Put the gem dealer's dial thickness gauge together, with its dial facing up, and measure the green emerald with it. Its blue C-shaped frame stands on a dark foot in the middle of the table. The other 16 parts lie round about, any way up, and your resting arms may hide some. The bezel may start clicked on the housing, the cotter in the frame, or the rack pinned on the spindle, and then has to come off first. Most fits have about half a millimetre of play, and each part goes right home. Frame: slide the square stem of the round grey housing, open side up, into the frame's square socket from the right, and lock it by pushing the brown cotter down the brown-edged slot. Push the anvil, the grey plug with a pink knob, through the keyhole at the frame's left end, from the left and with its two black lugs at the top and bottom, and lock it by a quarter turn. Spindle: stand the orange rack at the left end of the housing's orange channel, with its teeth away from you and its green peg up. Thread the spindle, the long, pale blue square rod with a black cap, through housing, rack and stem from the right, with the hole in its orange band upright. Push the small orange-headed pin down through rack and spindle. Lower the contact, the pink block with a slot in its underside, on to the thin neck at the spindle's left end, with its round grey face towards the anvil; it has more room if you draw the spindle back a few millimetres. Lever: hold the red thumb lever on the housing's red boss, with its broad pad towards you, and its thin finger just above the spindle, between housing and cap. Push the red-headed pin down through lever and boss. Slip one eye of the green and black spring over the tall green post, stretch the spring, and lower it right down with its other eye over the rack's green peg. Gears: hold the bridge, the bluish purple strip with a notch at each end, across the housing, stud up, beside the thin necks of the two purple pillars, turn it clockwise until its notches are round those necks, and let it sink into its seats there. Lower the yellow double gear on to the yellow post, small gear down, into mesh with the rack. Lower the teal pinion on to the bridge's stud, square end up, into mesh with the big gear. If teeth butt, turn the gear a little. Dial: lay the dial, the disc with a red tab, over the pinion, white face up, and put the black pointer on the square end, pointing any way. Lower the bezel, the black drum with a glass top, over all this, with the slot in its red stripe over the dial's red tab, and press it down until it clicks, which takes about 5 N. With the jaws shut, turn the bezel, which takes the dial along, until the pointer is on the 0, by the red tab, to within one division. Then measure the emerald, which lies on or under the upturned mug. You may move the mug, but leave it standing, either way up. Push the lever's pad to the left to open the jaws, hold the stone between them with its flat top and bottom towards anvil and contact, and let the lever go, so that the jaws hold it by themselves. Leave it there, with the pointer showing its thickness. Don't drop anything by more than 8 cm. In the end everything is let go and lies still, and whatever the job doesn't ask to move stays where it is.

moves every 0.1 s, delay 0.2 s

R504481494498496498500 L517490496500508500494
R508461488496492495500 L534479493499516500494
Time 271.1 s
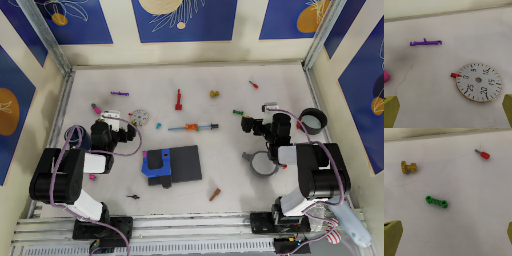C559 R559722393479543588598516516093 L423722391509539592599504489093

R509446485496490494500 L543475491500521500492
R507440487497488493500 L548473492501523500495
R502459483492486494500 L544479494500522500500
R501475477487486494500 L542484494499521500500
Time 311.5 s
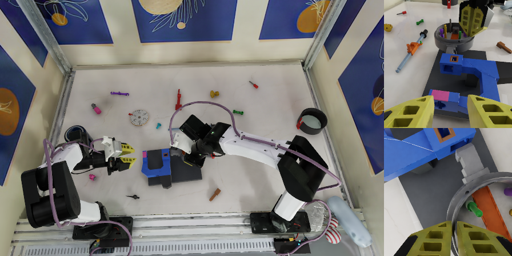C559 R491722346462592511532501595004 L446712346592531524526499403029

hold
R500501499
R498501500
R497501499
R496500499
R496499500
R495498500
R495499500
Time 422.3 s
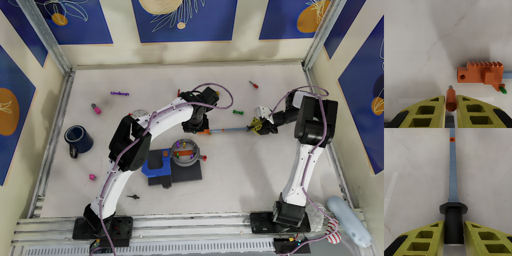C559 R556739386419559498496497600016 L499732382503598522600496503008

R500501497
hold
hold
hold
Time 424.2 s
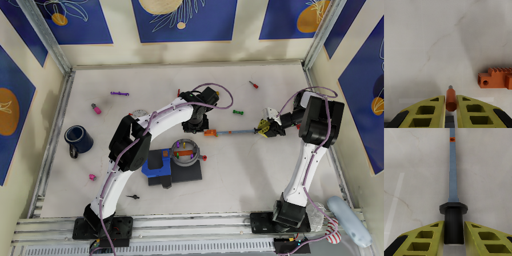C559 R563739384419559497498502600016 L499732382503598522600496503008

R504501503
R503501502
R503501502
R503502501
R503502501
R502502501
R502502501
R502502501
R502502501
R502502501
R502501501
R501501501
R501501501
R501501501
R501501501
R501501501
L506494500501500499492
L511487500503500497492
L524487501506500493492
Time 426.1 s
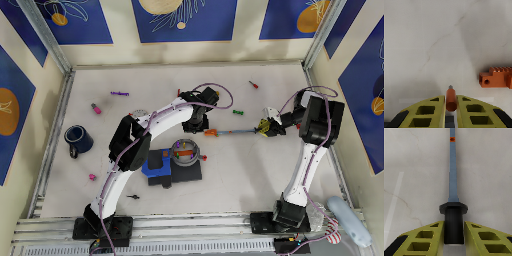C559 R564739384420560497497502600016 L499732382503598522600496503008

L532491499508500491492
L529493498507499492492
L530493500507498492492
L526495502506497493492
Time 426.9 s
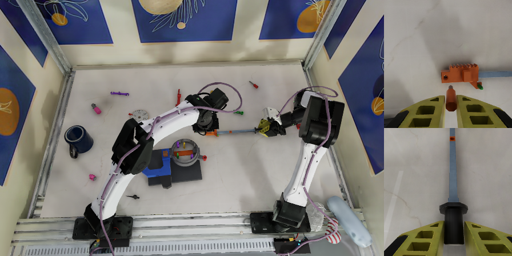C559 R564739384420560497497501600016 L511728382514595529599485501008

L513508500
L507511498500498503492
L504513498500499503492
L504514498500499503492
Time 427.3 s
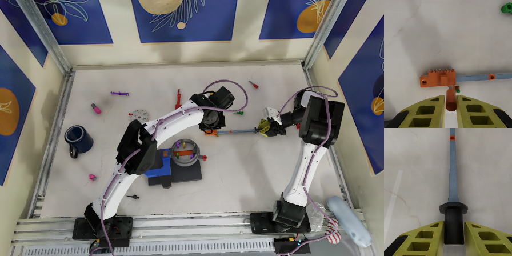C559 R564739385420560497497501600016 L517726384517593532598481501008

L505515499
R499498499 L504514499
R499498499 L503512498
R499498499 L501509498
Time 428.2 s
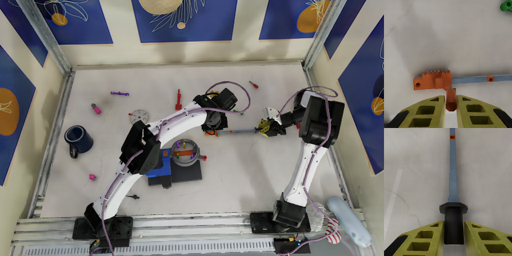C559 R564740385421561497497500600016 L519728384517593532598482501008

L499503499
hold
hold
hold
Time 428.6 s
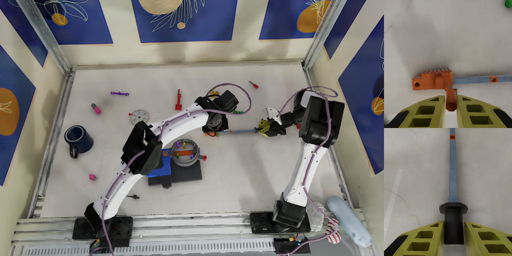C559 R564740385421561497497500600016 L519730383515593533599483502008

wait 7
L500503501
L501505501500501499492
L501507502
L501509502
L501506504
L501504505
L499502504
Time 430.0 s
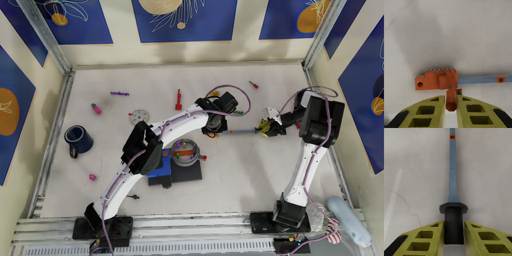C559 R564740385421561497497501600016 L518731383514594532599485502008

L498499505
L497496504
L496496503
L496497502
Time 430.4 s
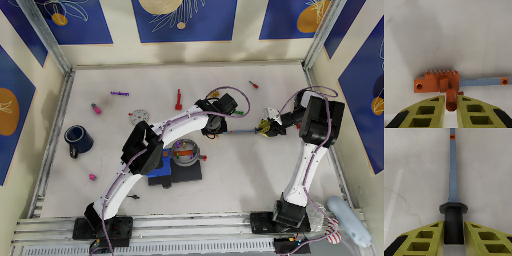C559 R564740384421561497497501600016 L518733383514594532599484502008

L494497502
L493496502
L492496502
L490497502
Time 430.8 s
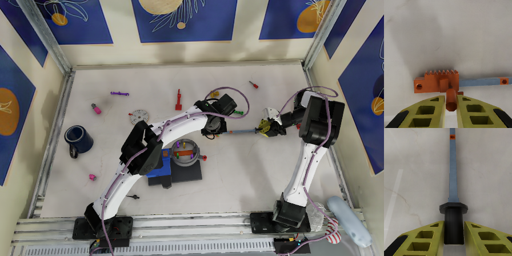C559 R564740384421561497497501600016 L518733383515593533599483502008

L489497502
L487497502
L485497501498501501492
L486497501
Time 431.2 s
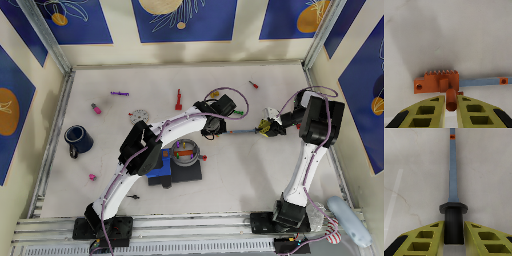C559 R564740384421561497497501600016 L518733383516593534598482502008

L487496502
L487496502
L487496502
L487496502
L487496502
L487496502
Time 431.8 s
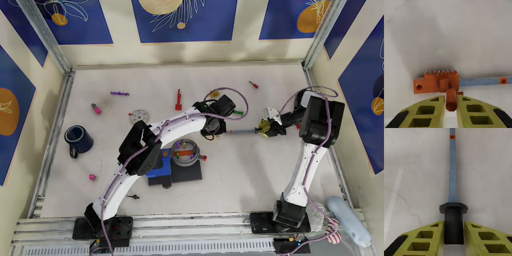C559 R564740384421561497497501600016 L518733383517592534598481501008

L489497502
L491496502
L494496502
L497496501
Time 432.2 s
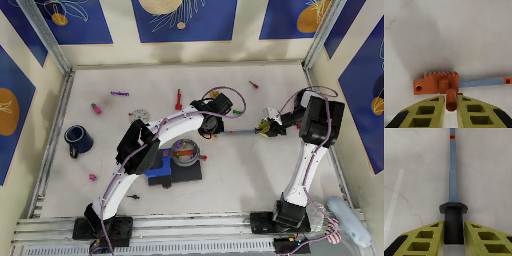C559 R564740384421561496497502600016 L516733383518593531598481501008

L502496500
R500500502 L505496500
L506496499
R500500502 L507496499
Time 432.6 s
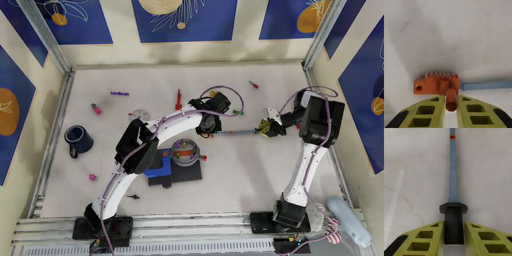C559 R564740384421561496497502600016 L513733383515594531599484502008

R500500502 L507497499
R500500502 L506497500
L505497501
R499500502 L504497500
L504497500
L502497500
L500497501
L498497501
L497497501
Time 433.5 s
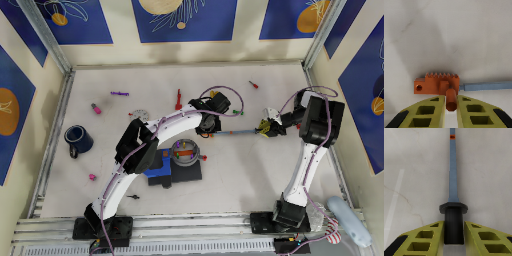C559 R564740384421561496497502600016 L513733383514594532599485502008

L496497502
L497497502
L498497503502501498492
L498497505502501497492
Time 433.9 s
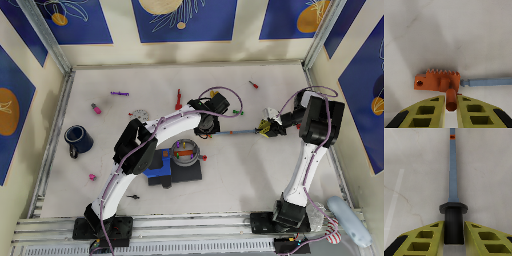C559 R564740384421561496497502600016 L511733382513594531599486502008

L496497505502501497492
L495497506502500498492
L496493505501500498492
L499489505500500499492
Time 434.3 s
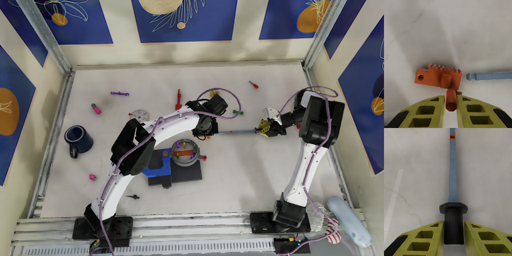C559 R564740384421561497497501600016 L509733381513594530599486502008

L503480506501500498492
L506471508502500497492
L507473509503500496492
L505481507502500497492
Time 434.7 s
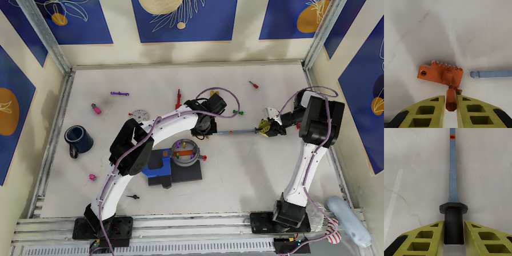C559 R564740384421561497497501600016 L508731381512595530599487502008

L501490504
L501493504
L502493505
L503493506
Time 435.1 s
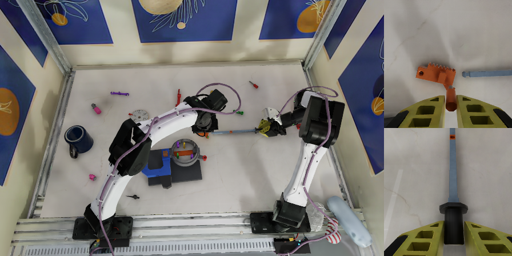C559 R564740384421561497497501600016 L509727381514594531599485502008

L503493506
L502495505
L500499502
L499503500
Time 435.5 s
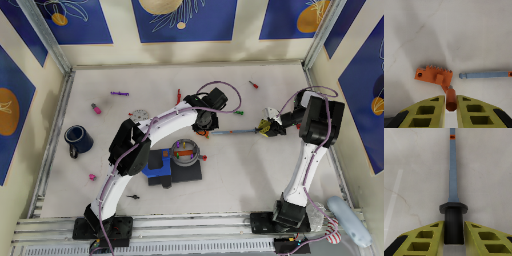C559 R564740384421561497497501600016 L510725383515593533599484502008

L500503499
L501503498
L501503499
L501503499
L501503499
L501503499
L501502499
L500502499
R500500500498500500507 L494493490503502500492
R500500500498501500500 L487482481506504500492
R501500500497502500500 L482472474510506499492
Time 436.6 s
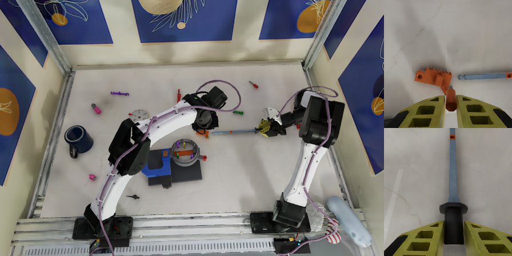C559 R564740384421561497497501600016 L510725383515593533599484501008

R501500500497502500500 L489468484511505497492
R500500500497502500514 L494465485515505496492
R500500500497501500506 L492471483516506497492
L484477474516507500492
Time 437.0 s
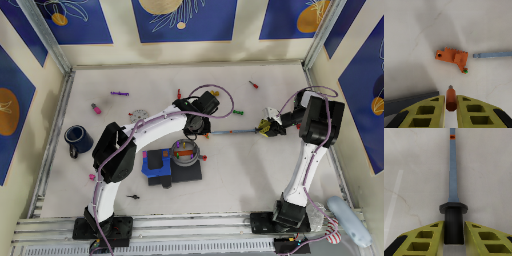C559 R564740384421561497498502600018 L503719375516592534599484497008

L489479483514505499492
R500500500499500500514 L490475485516505498492
R500500500499500500514 L488476484517505498492
R500500499499500500507 L482477475518506499492
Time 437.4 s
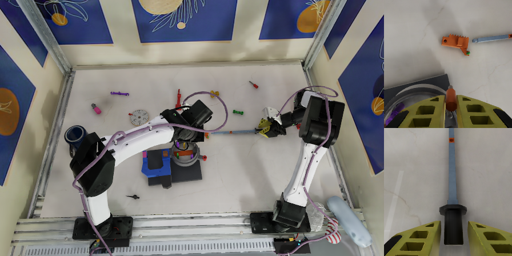C559 R564740384421561497498503600023 L498714367519589541598484489008

L488479483515505498492
R500494499499503500500 L489478484516505497492
R500487499500507500500 L487479483517505498492
R499480499501510500500 L481482475518506499492
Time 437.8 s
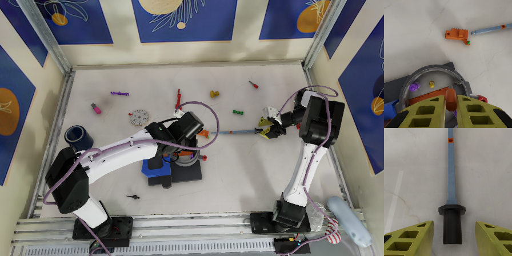C559 R564739385421561497499503600036 L492707358524583550597484480008

R500480500503508499500 L486482482515504498492
R498481505505510498500 L486481484516503498492
R495485507503513497500 L484482482517504498492
R492487505501515496500 L479485474518505499492
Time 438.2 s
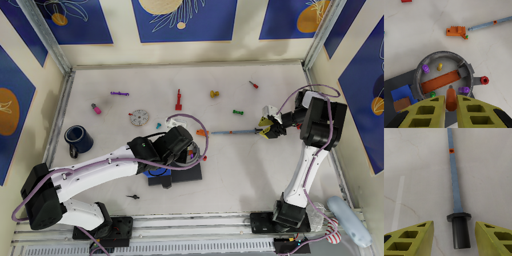C559 R563736383420560499505507600036 L486703350528578556595486472008

R494488508502512496500 L484485482515503498492
R490490510502511495500 L484485483515502498492
R486495509500511494500 L481489480516503499492
R483497506498513493500 L475491472517504500492
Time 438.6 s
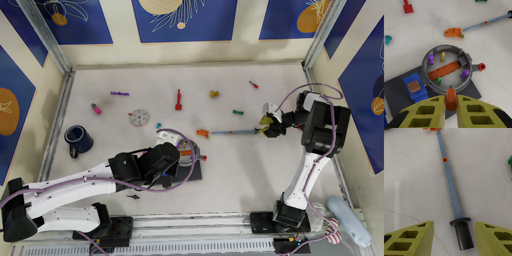C559 R562731382423563508518510598036 L481698341534570563592488463008

R488497508501510493500 L479491481514502500492
R491497510501511492500 L477494483514501500492
R491499511500513491500 L474502480515501502492
R488500509499514490500 L469506472516502502492
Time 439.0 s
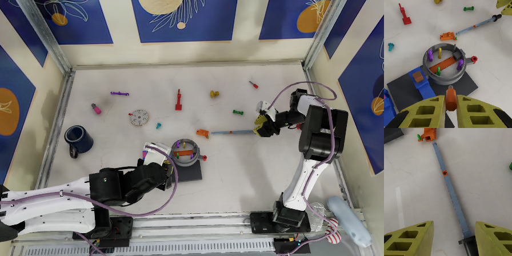C559 R556729382425565513530516594036 L476693331543559569588491453008

R491499509501511491500 L474503482513499501492
R490497512500514490500 L480502498510494500492
R487497512498518489500 L486502508507491500492
R481497510496521488500 L490504508505492500492
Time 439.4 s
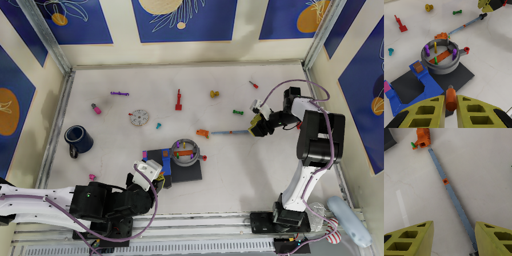C559 R552728382430570515541521589036 L470692321550551570582496443008

R479495511496522487500 L493504507504494500492
R481495514496525487500 L495504505503495499492
R483496515496526487500 L495504505503495500492
R484497515496527487500 L497502504502496499492
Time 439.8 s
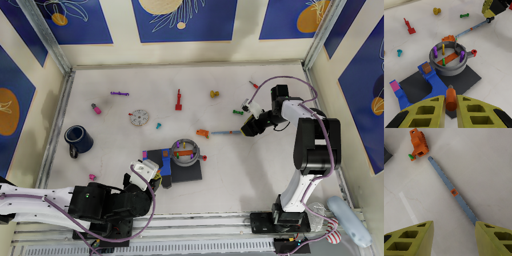C559 R544727381440578516556527579036 L468692322547549573585499447008

R484497515496527487500 L499500502501498499492
R484494518498528487500
R483490521499528487500
R483488522499528487500
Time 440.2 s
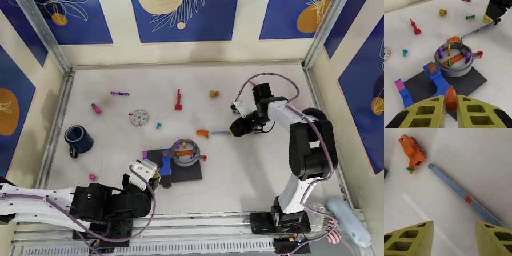C559 R536728379453587515574530561036 L467693323544548576587500450008

R483492519497528487500
R483499515495528487500
R484506511492528487500
R484508509492527486500
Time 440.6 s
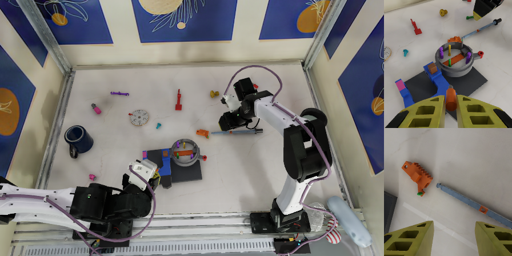C559 R527724382465592518588525541036 L467693324544547576587500450008

R484506510493527486500
R483506510493527486500
R483506509493527486500
R486508507493525486500
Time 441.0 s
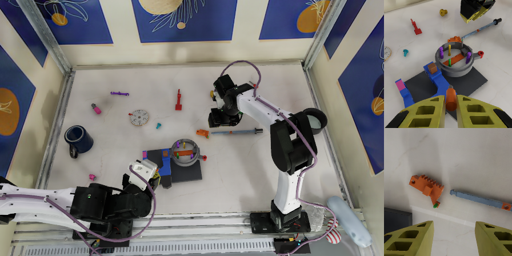C559 R518724382478597513596520517036 L467693324544548576587500450008

R489509505494522487500
R493509504495519488500
R499508504498514490500
R500508505500511491500
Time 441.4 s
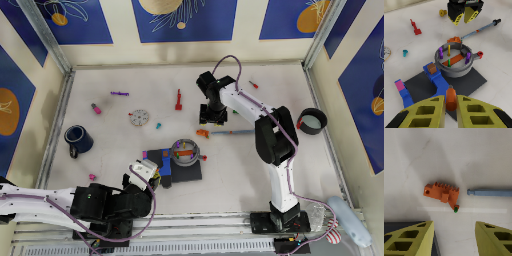C559 R511724383488599505599513494036 L467693323544547576587499450008

R499508506500509491500
R495508508501508491500
R493510508501508491500
R495511506500507491500
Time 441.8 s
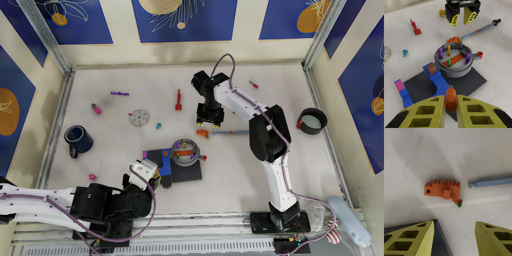C559 R509724382492600500598508482036 L467693323544547576587499450008

R497510506501507491500
R500509507502505492500
R503509506503502493500
R503508507504500494500
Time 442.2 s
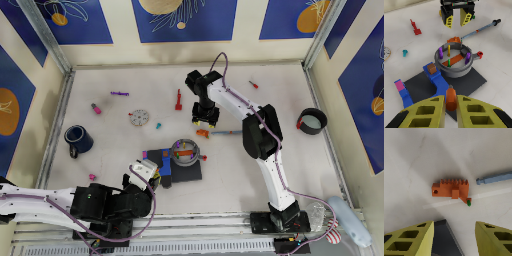C559 R506725382495600497597504475036 L467693323544547576587499450008

R503509508505500494500
R502509509505499495500
R502509509505499495500
R501509509504499495500
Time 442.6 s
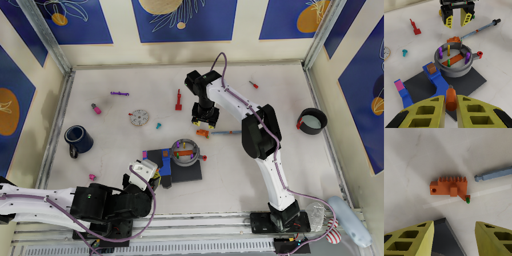C559 R506725382496600496596502473036 L467693323544547576587499450008

R500507508504499497500
R499504508504500499500
R498499507504500500500
R499498505
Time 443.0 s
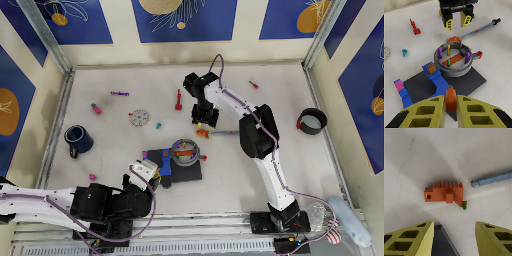C559 R507728382501600497596498473036 L467693323545548576586499450008

R499498502
R499498500
R499498500
R499498499
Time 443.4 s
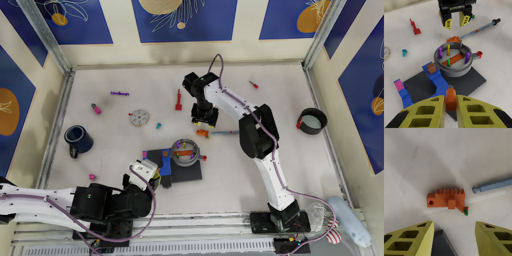C559 R507728384502600500596498473036 L467693323545548576586499450008

R500498499
R499498499
R500498499
R500498499
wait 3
R497507502500500504493
R495513504501500506493
R495515503501499506495
R497514502500499505500
